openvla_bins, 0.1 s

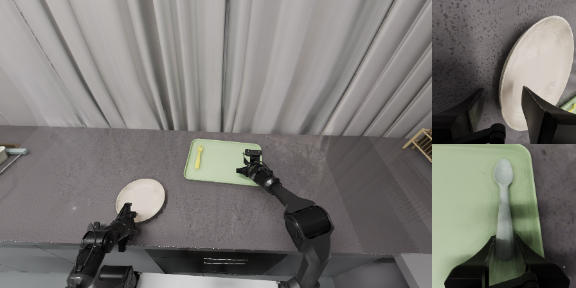R 177 126 939, 10 8 99, 99 4 -10, 22. L -312 295 749, 1 14 99, 7 -99 14, 47. Camera 787, 2 -68 -73

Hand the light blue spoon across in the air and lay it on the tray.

128 129 129 128 128 127 0 128 130 130 126 128 128 121
